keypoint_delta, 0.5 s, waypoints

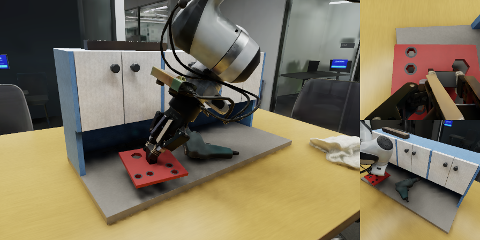R -61 251 514, -58 79 -21, -49 -12 87, 29. Camera 360, 1 31 95, 100 -3 0

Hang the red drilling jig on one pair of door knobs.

R711489519436467598467455539
